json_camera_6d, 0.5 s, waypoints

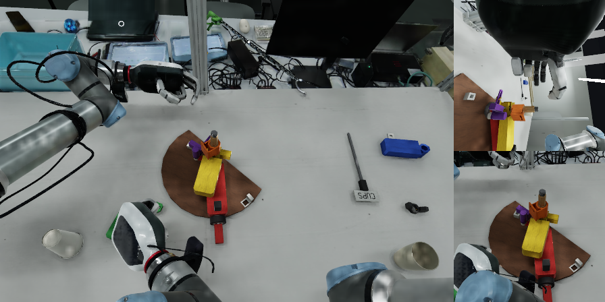R -201 187 662, 0 29 96, -83 -53 16, 76, tips -28 93 199, -27 182 198, -52 159 185, -19 106 114, -62 116 85. L -126 -164 754, 63 34 -70, -78 30 -55, 53, tips -66 -96 180, -64 -168 184, -84 -159 173, -37 -102 119, -79 -117 77. Camera 844, 5 -50 -86
{"right": {"position": [-0.201, 0.187, 0.662], "rotation": [-0.558, 0.794, -0.242, -0.830, -0.534, 0.162], "gripper": 0.076, "thumb": [-0.028, 0.093, 0.199], "index": [-0.027, 0.182, 0.198], "middle": [-0.052, 0.159, 0.185], "ring": [-0.019, 0.106, 0.114], "little": [-0.062, 0.116, 0.085]}, "left": {"position": [-0.126, -0.164, 0.754], "rotation": [-0.024, -0.888, -0.459, -0.778, 0.305, -0.549], "gripper": 0.053, "thumb": [-0.066, -0.096, 0.180], "index": [-0.064, -0.168, 0.184], "middle": [-0.084, -0.159, 0.173], "ring": [-0.037, -0.102, 0.119], "little": [-0.079, -0.117, 0.077]}}

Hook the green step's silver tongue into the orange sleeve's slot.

{"right": {"position": [-0.337, 0.255, 0.730], "rotation": [-0.312, 0.950, 0.007, -0.942, -0.311, 0.126], "gripper": 0.084, "thumb": [-0.028, 0.093, 0.199], "index": [-0.027, 0.182, 0.198], "middle": [-0.052, 0.159, 0.185], "ring": [-0.018, 0.106, 0.114], "little": [-0.062, 0.116, 0.085]}, "left": {"position": [-0.126, -0.164, 0.754], "rotation": [-0.024, -0.888, -0.460, -0.779, 0.305, -0.548], "gripper": 0.060, "thumb": [-0.066, -0.096, 0.180], "index": [-0.064, -0.167, 0.184], "middle": [-0.084, -0.159, 0.173], "ring": [-0.037, -0.102, 0.119], "little": [-0.079, -0.117, 0.077]}}
